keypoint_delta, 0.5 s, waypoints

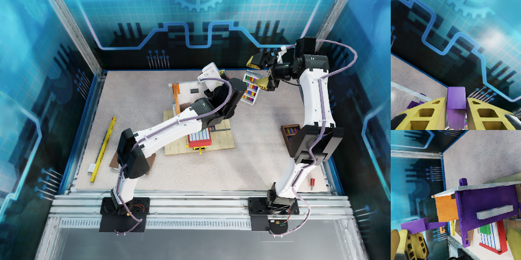R 209 617 584, -80 46 38, 46 88 -8, 92. L 71 592 553, -5 18 98, 81 -56 15, 15. Camera 942, -2 88 48, 100 2 0

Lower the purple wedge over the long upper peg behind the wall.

R499502512494490491499498507 L489506591474543490492504495
